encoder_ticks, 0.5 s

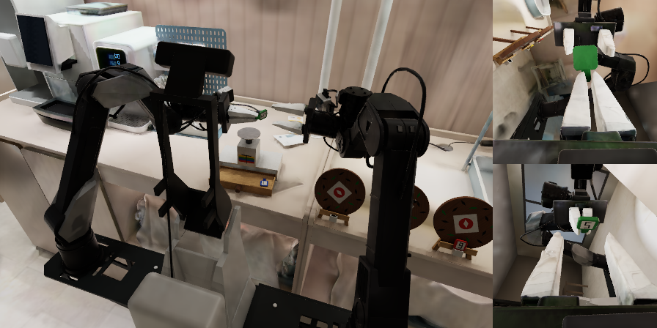R joints 15 119 -61 -60 72 74, 376 -51 291, 1 100 2, 23 2 -97, 43. L joints -24 117 -56 -63 -59 -77, 361 11 284, 9 -100 -1, -21 -3 98, 9. Camera -317 -201 652, 76 26 -59, 32 -95 0
2224,3406,1356,1369,2869,2890,43,1774,3384,1407,1327,1381,1168,9

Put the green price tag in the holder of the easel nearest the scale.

2224,3406,1357,1369,2869,2890,43,1772,3383,1400,1322,1375,1172,5
